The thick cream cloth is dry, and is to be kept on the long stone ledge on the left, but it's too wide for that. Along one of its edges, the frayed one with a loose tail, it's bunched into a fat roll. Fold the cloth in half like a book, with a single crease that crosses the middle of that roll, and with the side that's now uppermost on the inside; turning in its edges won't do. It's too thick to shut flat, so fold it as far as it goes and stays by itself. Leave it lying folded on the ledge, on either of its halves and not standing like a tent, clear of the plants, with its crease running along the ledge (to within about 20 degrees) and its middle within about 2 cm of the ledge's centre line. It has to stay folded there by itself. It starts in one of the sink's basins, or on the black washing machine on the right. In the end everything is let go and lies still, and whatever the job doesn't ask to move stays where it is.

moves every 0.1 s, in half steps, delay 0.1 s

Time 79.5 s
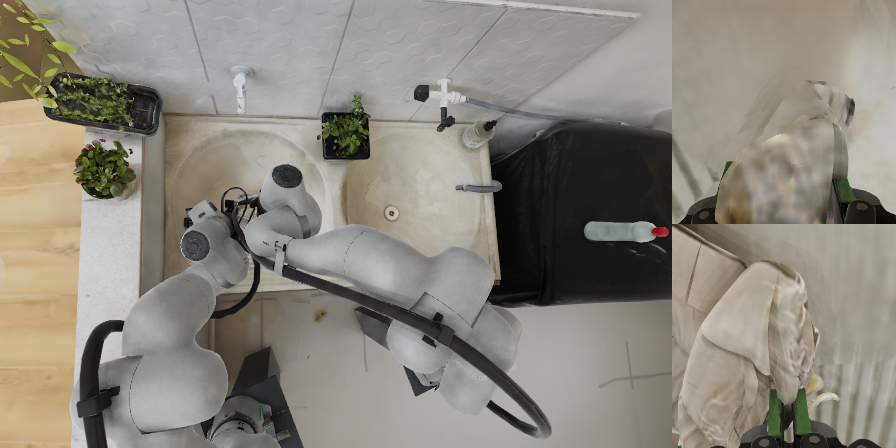C578 R488787283482595476503476403010e567651236 L468801296517593533506465594055e454656207

R502498502500500500530
R502498502500500500520
R501498504500500500512 L501504494
R501500506 L501504492
R501500508 L499506492
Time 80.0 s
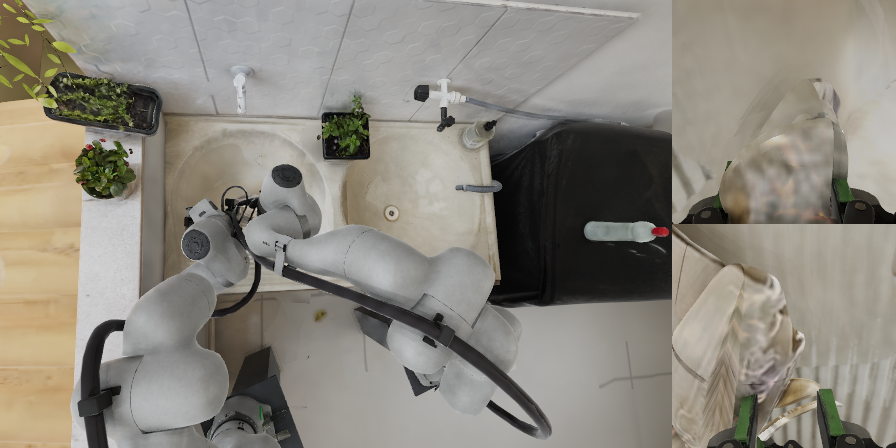C578 R489787283483595475503475403040e568651236 L469801297517593534505465593054e454656207

R501500508 L499506492
R499500506 L499506492
R499500506 L499504492
R499500506 L499504492
R499500506 L499504494
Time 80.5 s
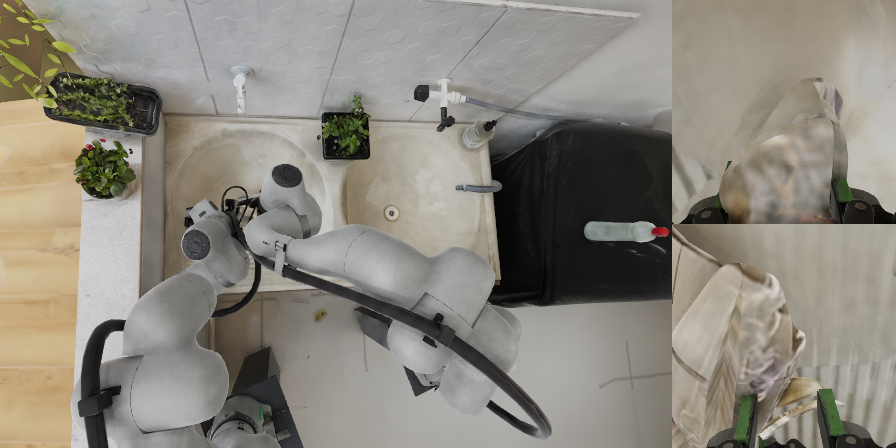C578 R489786283483595475503475403040e568651236 L469801297517593534505465594054e454656207

R499500506 L499504494
R513476510 L499502496
R528450516
R532444515
R544430502504492501500
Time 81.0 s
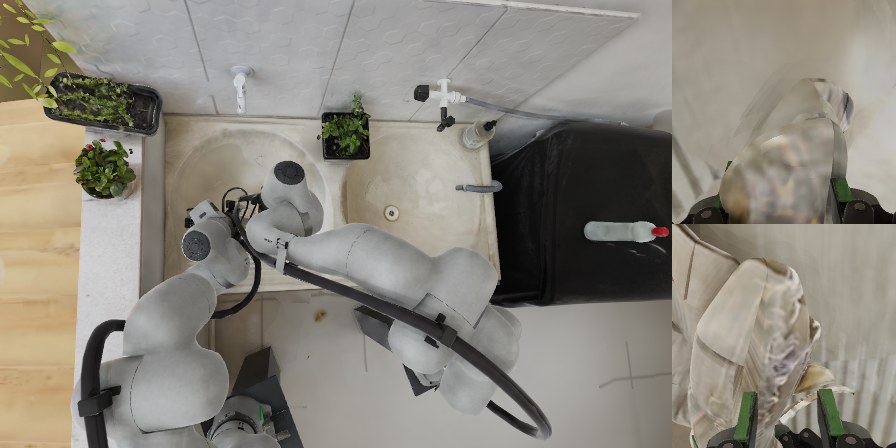C578 R489784286482595477502477403040e569649236 L469801296517593533506466594054e454656207

R554426488510482501500 L497498504
R562428475518470503500 L498478502498498502490
R567428467526462504500 L498458500496496501490
R570432464532458505500 L499438496495494503490
R570436460536454505500 L497422495495492505490
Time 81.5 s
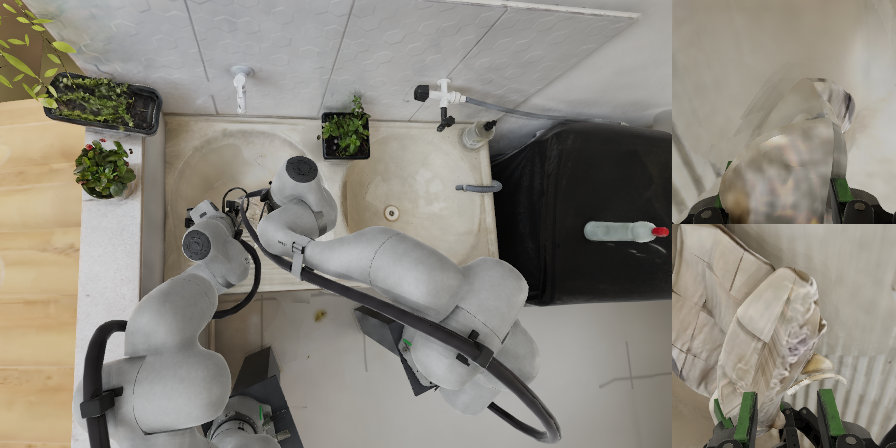C578 R496772289482597484513486402040e577641231 L469800295517593532507467594054e456655206

R571438458536454505500 L495414491493492505490
R571438458536452505500 L494410487493490505490
R570438460536452505500 L493404481493490505490
R570436462536452505500 L491400479493488505490
R570436462535452507500 L488392470493488505490
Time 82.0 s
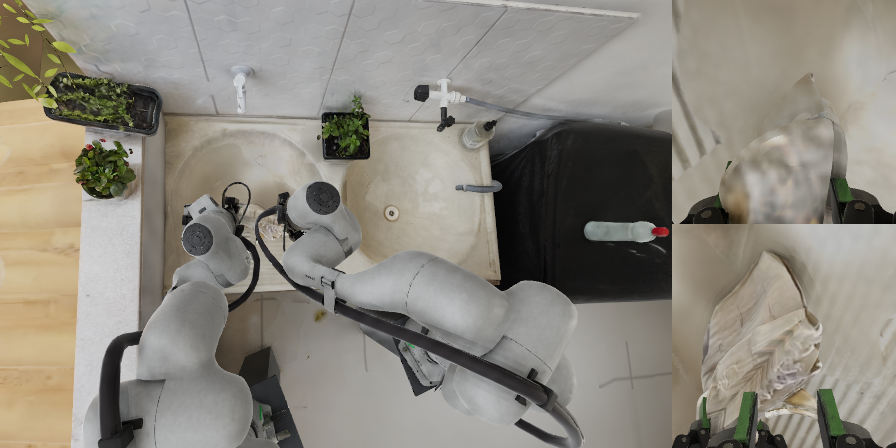C578 R505761287480598502538509408040e590632221 L469788294513595529506470595054e464646199

R570436464535452507500 L485386465491488507490
R568436461535452507500 L482380459491488507490
R566436461538454505500 L478378456491488509490
R559436458538454505500 L478376454493488509490
R555436457537452507500 L478378454493488509460
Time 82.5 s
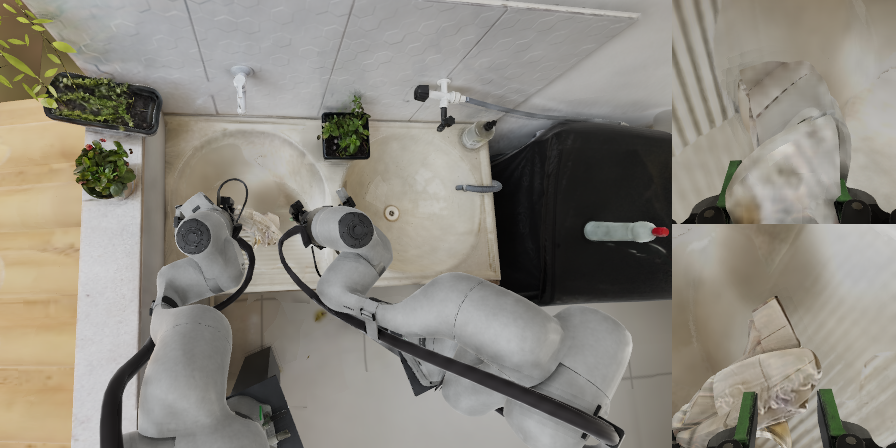C578 R514749284474595517559530425040e606626212 L467771289509597523503476597051e471635185

R547432454533452511460 L480380455493488509460
R541428453530450516460 L480382455493488509460
R528422445525450520463 L478382456493488509490
R515420436523448523472 L478382458494488511490
R504422430519452523482 L480412469497488510490
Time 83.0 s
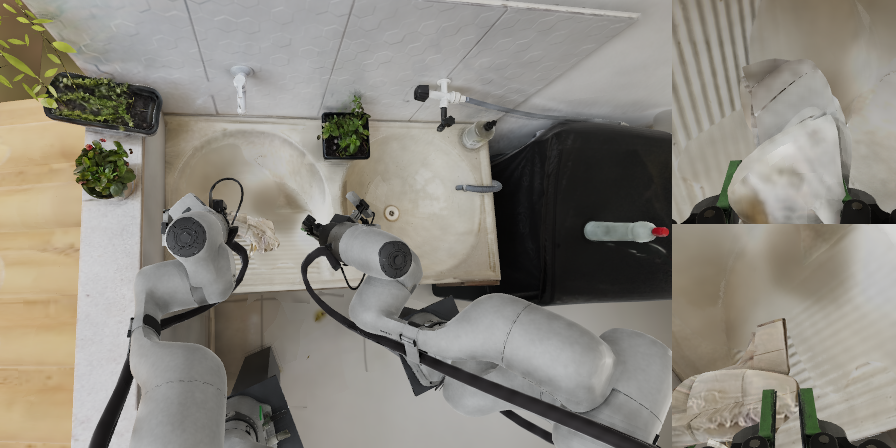C578 R518737279460588526573548451013e623625204 L465751281504598518500482598051e473628169

R500432431517456523492 L484444482499490508490
R499442439513462520500 L487472492501492506490
R501462454510472514500 L486490498501494504490
R502470460508476511500 L488494502501494504490
R499476465507480509500 L487490506501494504490
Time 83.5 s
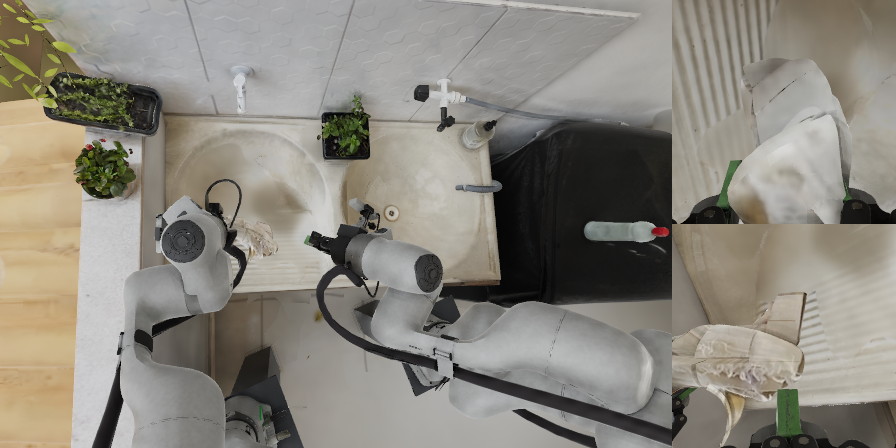C578 R517725271445580523575560472000e640628202 L464743278502599516498484599051e473626161

R498478469507480509500 L489490507
R498480471507482509500 L493490507
R500480474507484509500 L495490507
R500482474507484507500 L497492508
R499482476507484507500 L497496506
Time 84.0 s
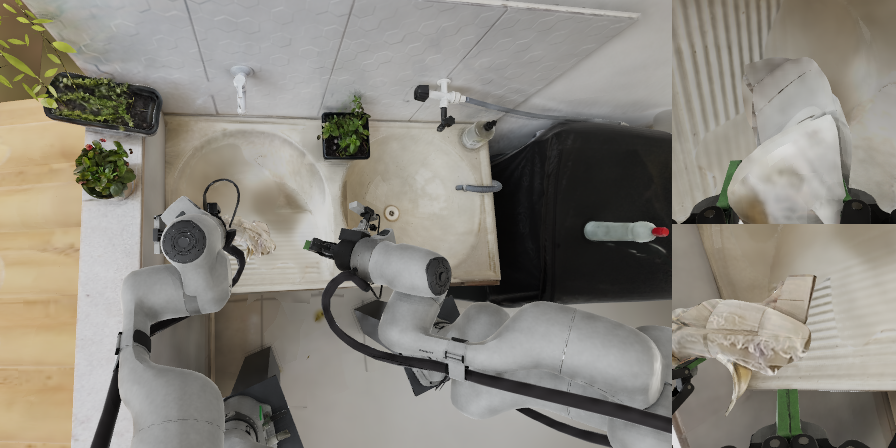C578 R517721268440577521574564480000e646630203 L463742278500599516496484599051e473626161

R499482476507484507500
R501488480505488505500
R502492484503490505500
R504498486504492503500
R504500488504494503500
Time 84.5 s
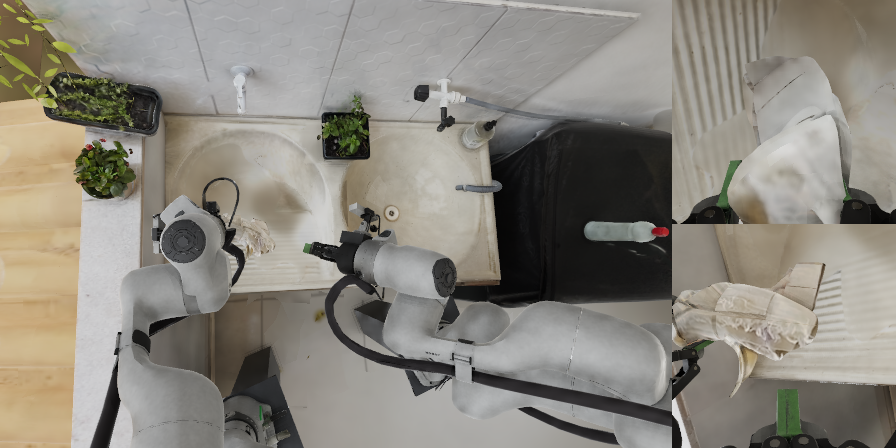C578 R516719266437575519573566484000e650632204 L463742278500599517495483598051e473626161

R504500488504494501500
R502500488504494501500
R501500490
R501498492
R501498496
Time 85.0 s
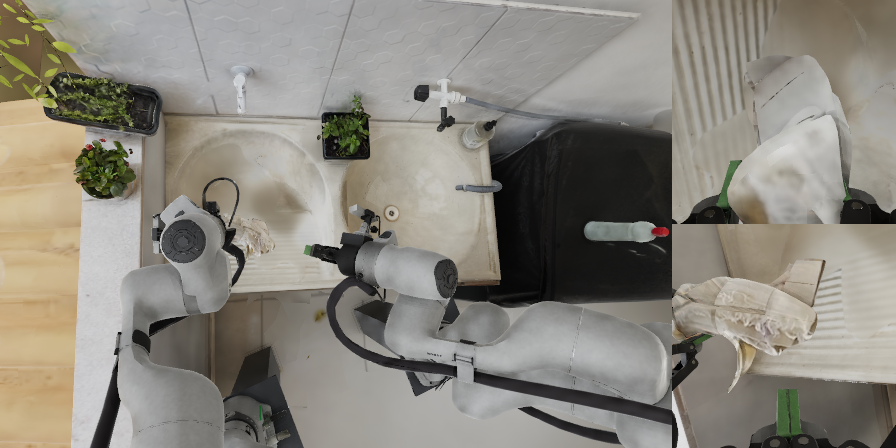C578 R516719265436575519573566486000e651632204 L463742278500599517495483598051e473626161

hold
hold
hold
hold
hold
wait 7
